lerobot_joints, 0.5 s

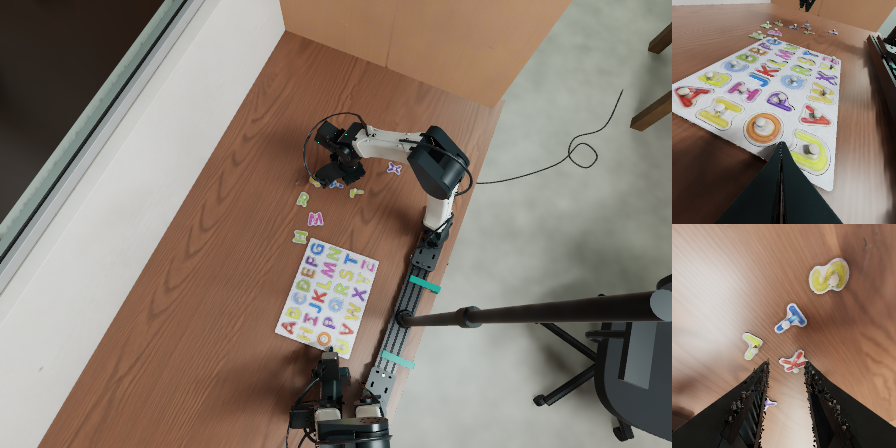R joints -12 102 66 -48 2 -68, 319 -333 71, 9 -4 -100, 82 -56 10, 36. L joints 26 94 9 -12 62 89, 155 165 19, 34 -81 -47, -89 -44 13, 0. Camera 166 119 1115, 11 -27 -96, -92 -39 0
{"right_j1.pos": -12.5, "right_j2.pos": 102.4, "right_j3.pos": 65.7, "right_j4.pos": -48.1, "right_j5.pos": 1.5, "right_j6.pos": -68.3, "right_grip.pos": 39, "left_j1.pos": 25.7, "left_j2.pos": 93.9, "left_j3.pos": 8.6, "left_j4.pos": -11.8, "left_j5.pos": 61.9, "left_j6.pos": 88.9, "left_grip.pos": 0}

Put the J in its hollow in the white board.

{"right_j1.pos": -25.2, "right_j2.pos": 111.4, "right_j3.pos": 76.6, "right_j4.pos": -49.1, "right_j5.pos": 1.2, "right_j6.pos": -80.9, "right_grip.pos": 40, "left_j1.pos": 25.5, "left_j2.pos": 94.1, "left_j3.pos": 8.5, "left_j4.pos": -11.4, "left_j5.pos": 54.9, "left_j6.pos": 87.9, "left_grip.pos": 0}
